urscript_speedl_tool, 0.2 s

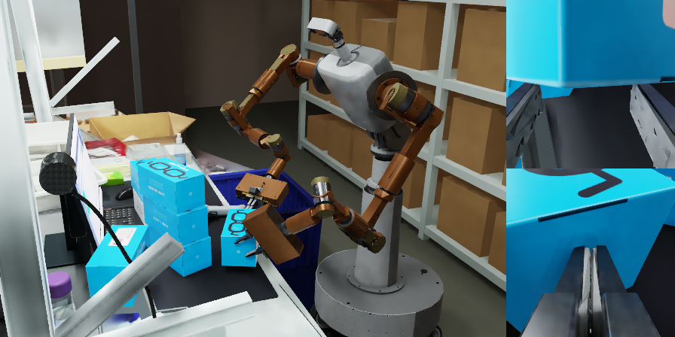R -20 704 1512, -46 40 -79, -87 -3 50, 0. L -24 704 1288, -72 58 39, 61 79 -6, 40. Camera 1279, 0 34 94, 100 0 0

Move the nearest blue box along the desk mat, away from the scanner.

speedl(in_tool([0.023, -0.018, 0.048, 0.14, 0.07, -0.03]), a=5) # right
rq_move(254) # right
speedl(in_tool([-0.043, 0.021, -0.041, 0.02, -0.12, -0.11]), a=5) # left
rq_move(133) # left
